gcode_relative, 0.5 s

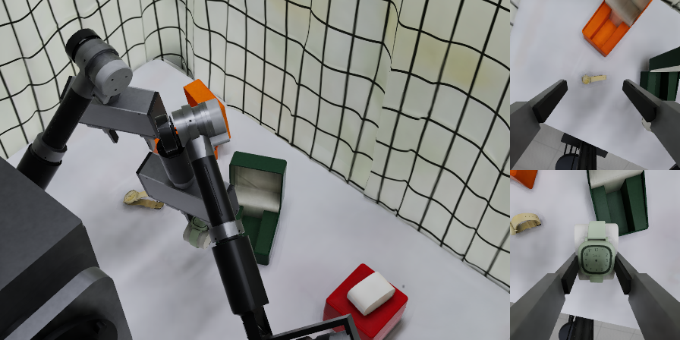R 390 37 130, 18 3 -98, 21 -98 1, 34. L 412 218 198, 23 11 -97, 42 -91 0, 64. Camera -55 -454 1092, 48 40 -78, 64 -77 0

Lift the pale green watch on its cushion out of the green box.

T1 G91 G1 X-57.9 Y29.5 Z-66.8 A0.7 B-1.1 C-11.7 S22.7
T2 G91 G1 X0.0 Y0.0 Z0.0 A0.0 B0.0 C0.0 S64.1
